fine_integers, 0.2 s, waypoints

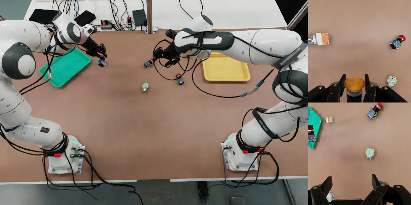R 408 -49 294, 0 57 -82, 0 -82 -57, 80. L 564 321 180, 2 -43 -90, -2 -90 43, 40. Camera -245 -17 1117, 44 0 -90, -1 -100 -1
40806,-4937,29368,-25332,-38,11,8027,56354,32132,18017,26996,-268,387,4006

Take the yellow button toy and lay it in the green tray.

40997,-4650,29419,-25363,-212,61,8009,59634,45291,17206,29689,77,109,0
